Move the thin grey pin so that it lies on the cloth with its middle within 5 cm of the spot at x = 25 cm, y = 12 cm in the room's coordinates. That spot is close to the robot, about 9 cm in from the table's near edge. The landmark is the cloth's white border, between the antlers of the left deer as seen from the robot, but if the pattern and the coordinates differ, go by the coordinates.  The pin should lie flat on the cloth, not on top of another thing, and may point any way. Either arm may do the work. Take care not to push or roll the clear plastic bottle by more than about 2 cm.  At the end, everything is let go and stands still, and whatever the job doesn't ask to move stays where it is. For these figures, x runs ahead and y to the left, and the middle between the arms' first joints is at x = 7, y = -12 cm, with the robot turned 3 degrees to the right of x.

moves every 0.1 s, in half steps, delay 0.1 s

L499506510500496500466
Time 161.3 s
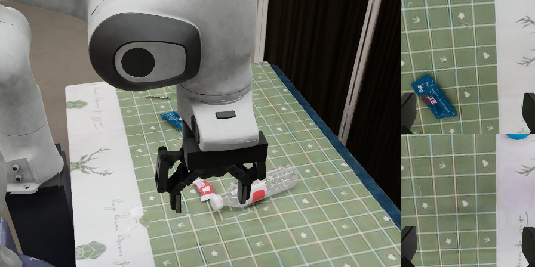C536 R503619372499600501402499481085e387534350 L475622496495600501402495483085e363533472

L498512522500490500466
L495534559500474500469
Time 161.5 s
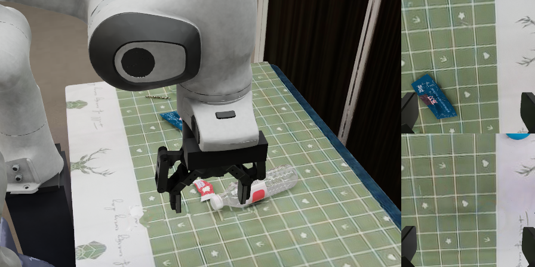C536 R503619372499600501402499481085e387534350 L475622496495600501402495482077e363533472

L493556591500458500479
L487584627500442500489
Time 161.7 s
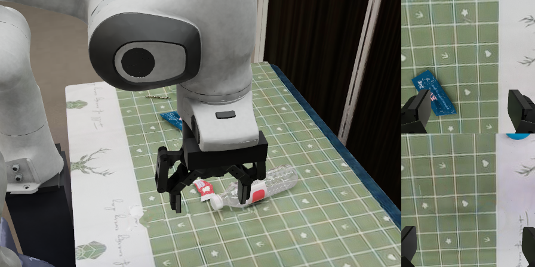C536 R503619372499600501402499481085e387534350 L475622500496600501403496477057e364533471

L484604647499432502500
L482616655499428502500
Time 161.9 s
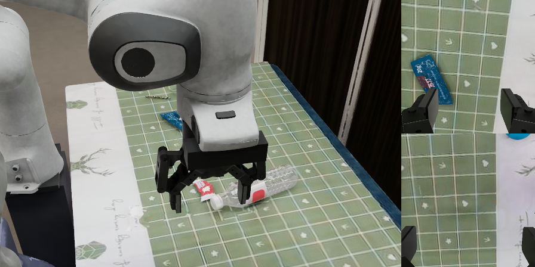C536 R503619372499600501402499481085e387534350 L474627509498600500407498463051e367531470

L484620655499426502500
L487622652501426502500
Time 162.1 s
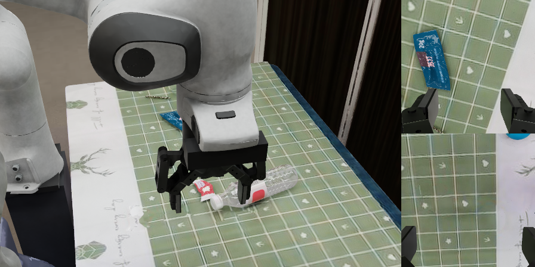C536 R503619372499600501402499481085e387534350 L473634521499600499416499446051e373529471

L488624648501426502500
L489630644501426502500
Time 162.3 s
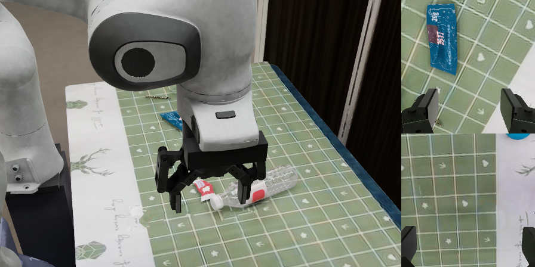C536 R503619372499600501402499481085e387534350 L472642532501600499428500431051e382527475

L493632645501426504500
L497640638501428504500
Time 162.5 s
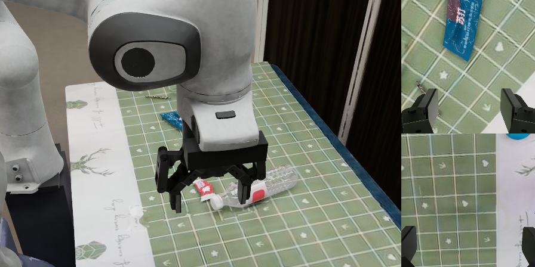C536 R503619372499600501402499481085e387534350 L470651542502600499442501419051e391526480

L501648631499428504500
L504646602497434505500
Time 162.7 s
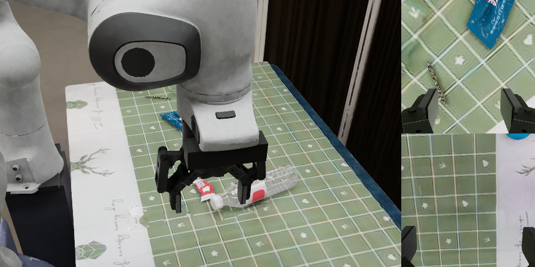C536 R503619372499600501402499481085e387534350 L469659552502600501457502410051e400526487

L506640580497442505500
L507610552497458505500
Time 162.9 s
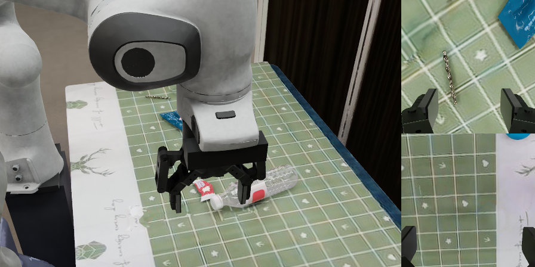C536 R503619372499600501402499481085e387534350 L469669559502600500473501404051e410528495

L510580532499470504500
L510548517499480502500
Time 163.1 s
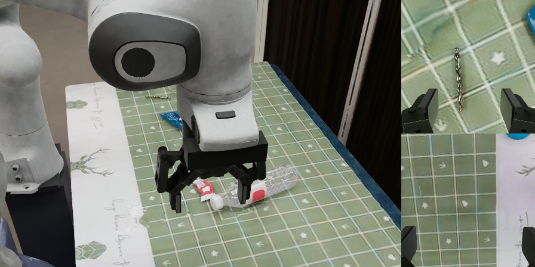C536 R503619372499600501402499481085e387534350 L469677563501600500482500402051e418531500

L508524510500488500500
L507512504498492499500
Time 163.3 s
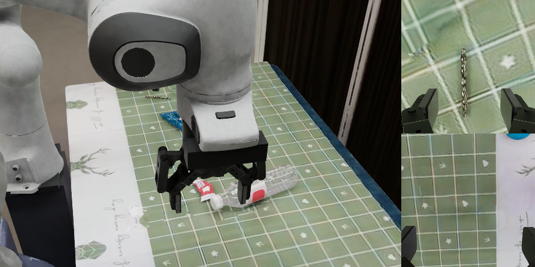C536 R503619372499600501402499481085e387534350 L469680564500600500486500401051e421533503

L508508502498494499500
L506508500
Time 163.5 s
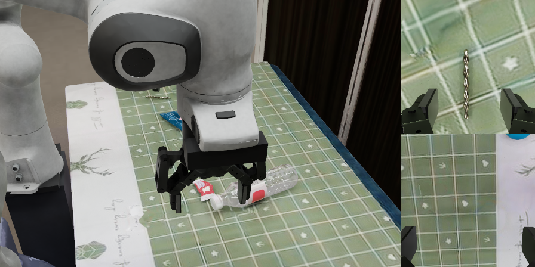C536 R503619372499600501402499481085e387534350 L469680565500600500487500401051e421533503

L504510499
L502510499
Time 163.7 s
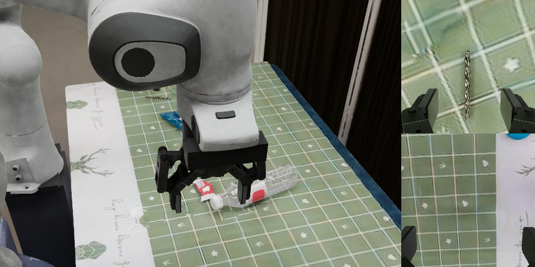C536 R503619372499600501402499481085e387534350 L469680565500600500488500401051e421533503

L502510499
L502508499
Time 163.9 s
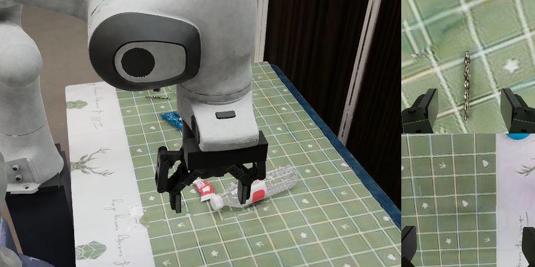C536 R503619372499600501402499481085e387534350 L469681565500600500489500401051e422533503

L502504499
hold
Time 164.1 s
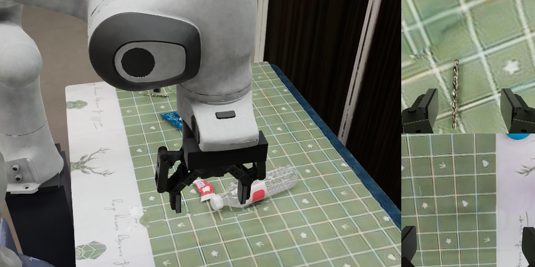C536 R503619372499600501402499481085e387534350 L469681565500600500489500401051e422534504

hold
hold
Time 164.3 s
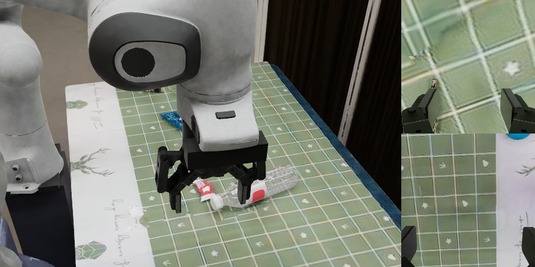C536 R503619372499600501402499481085e387534350 L470682565500600499489499401051e423534504

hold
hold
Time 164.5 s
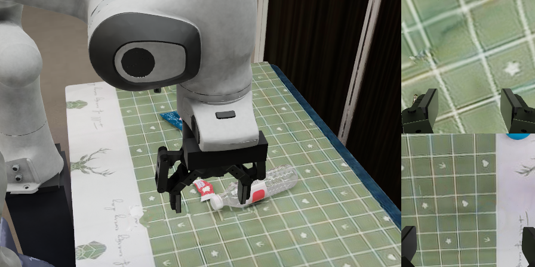C536 R503619372499600501402499481085e387534350 L470682565500600500489500401051e423534504

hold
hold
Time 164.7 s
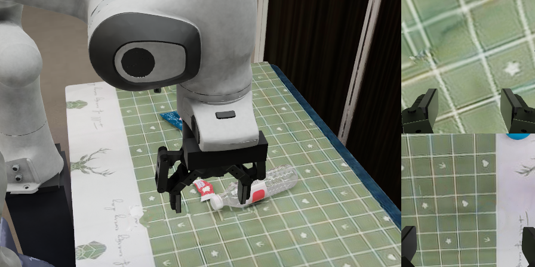C536 R503619372499600501402499481085e387534350 L470682565500600500489500401051e423534504

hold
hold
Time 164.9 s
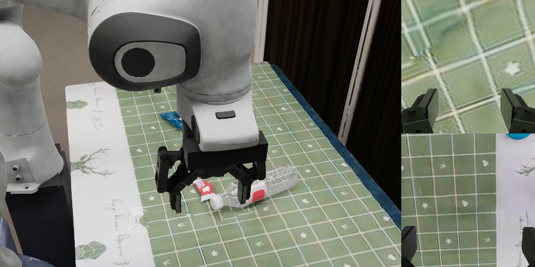C536 R503619372499600501402499481085e387534350 L470682565500600500489500401051e423534504

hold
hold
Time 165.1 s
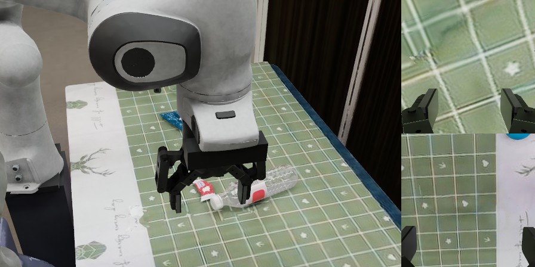C536 R503619372499600501402499481085e387534350 L470682565500600500489500401051e423534504

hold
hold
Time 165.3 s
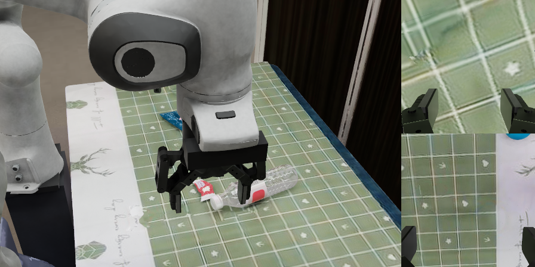C536 R503619372499600501402499481085e387534350 L470682565500600500489500401051e423534504

L494498507500502500485
L490500514500502500485
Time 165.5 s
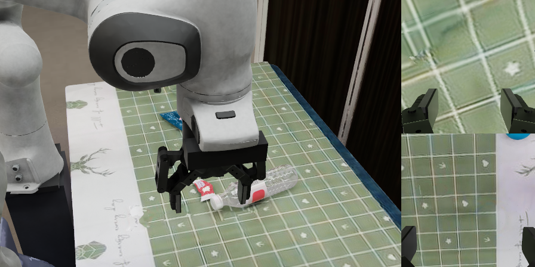C536 R503619372499600501402499481085e387534350 L470682565500600500489500401049e423534504

L477500533500504500488
L465502553
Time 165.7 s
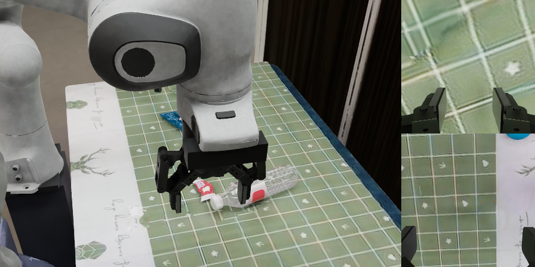C536 R503619372499600501402499481085e387534350 L469681565500600500489500401037e423534504

L452504572500508500500
L445506583500510500500
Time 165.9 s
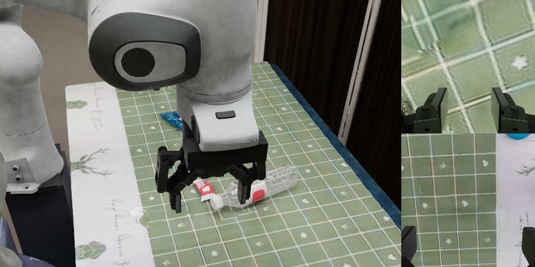C536 R503619372499600501402499481085e387534350 L468681568500600500489500401036e422534505

L444510587498512501500
L447514583498512501500
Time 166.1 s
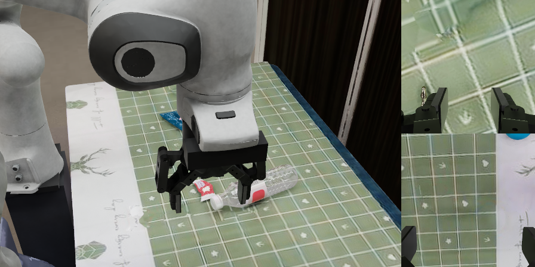C536 R503619372499600501402499481085e387534350 L464680574501600501488501401036e421534506

L456524573498512501500
L463536563497510503500
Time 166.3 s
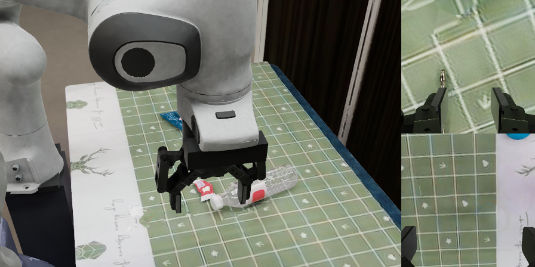C536 R503619372499600501402499481085e387534350 L460680579501600501486501401036e421535509

L474546543497508503500
L486552529497508503500
